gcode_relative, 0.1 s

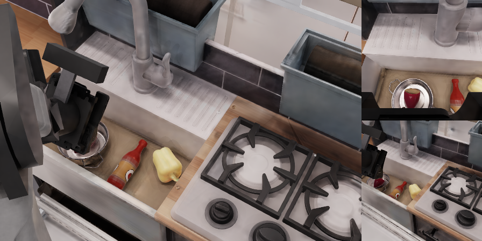R 288 248 132, 69 14 -71, 10 -99 -10, 45. Camera 5 -127 775, 50 30 -81, 52 -85 0

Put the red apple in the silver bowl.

G91 G1 X-0.5 Y7.1 Z3.9 A-0.8 B1.9 C-1.4 S46.1
